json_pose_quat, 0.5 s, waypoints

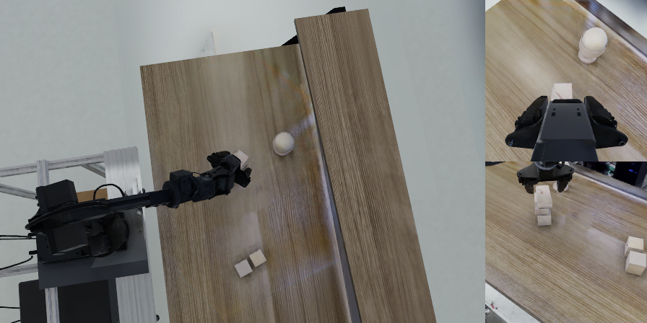R 307 97 86, 39 34 -85, 69 -73 2, 50. Camera 293 -71 1045, 3 18 -98, 99 -15 0
{"arm": {"position": [0.307, 0.097, 0.086], "rotation": [0.090, -0.893, -0.358, -0.256], "gripper": 0.050}}

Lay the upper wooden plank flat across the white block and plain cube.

{"arm": {"position": [0.309, 0.104, 0.067], "rotation": [0.093, -0.895, -0.362, -0.244], "gripper": 0.020}}
